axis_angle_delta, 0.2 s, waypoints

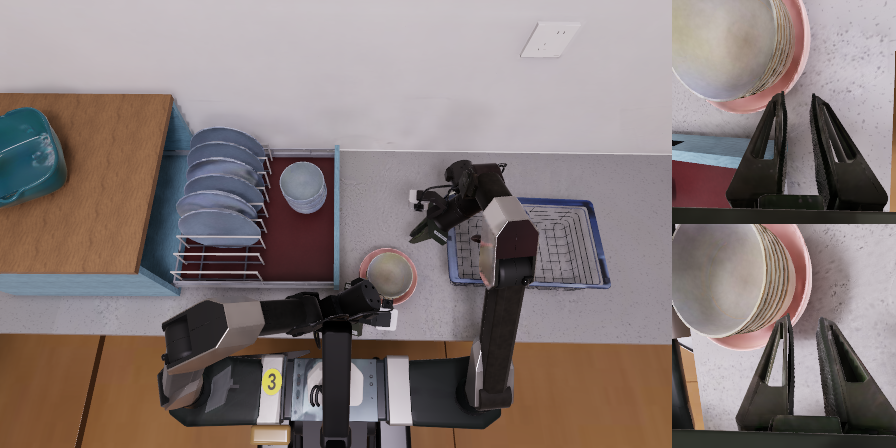R 342 -194 138, -20 60 -78, 93 -14 -35, 14. L 175 -74 135, 28 -49 -83, -93 9 -36, 13. Camera 5 -1 1025, 38 0 -92, 1 -100 1

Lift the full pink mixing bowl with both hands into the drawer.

right position: 0.1 -0.2 -0.2; rotation: 0.13 0.22 -0.97 0.4; gripper: 1.3
left position: -0.3 -2.1 -0.7; rotation: 0.39 0.01 -0.92 3.9; gripper: 1.3
